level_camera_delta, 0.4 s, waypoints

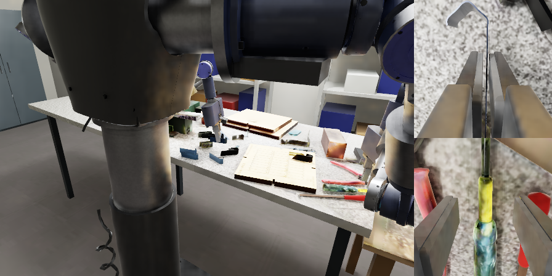R 530 454 707, -6 100 3, -12 3 -99, 34. L 54 445 1035, 19 98 -7, -35 0 -94, 4. Camera 503, 0 39 92, 100 -1 0

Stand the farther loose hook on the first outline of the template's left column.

R500479500500500500512 L500478500500500500496
